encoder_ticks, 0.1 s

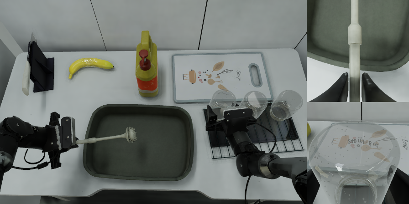R joints 30 100 -24 21 -51 -5, 364 -173 113, 91 19 -37, 19 -98 -5, 76. L joints 18 74 -42 -28 60 114, 231 283 140, 21 -35 -92, -97 -16 -16, 15. Camera -5 0 869, 46 6 -89, 3 -100 -5
2388,3189,1780,2282,1469,1993,76,2249,2886,1574,1729,2726,3341,15

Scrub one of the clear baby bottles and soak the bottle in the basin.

2422,3104,1774,2325,1535,2082,55,2249,2886,1574,1729,2726,3341,0
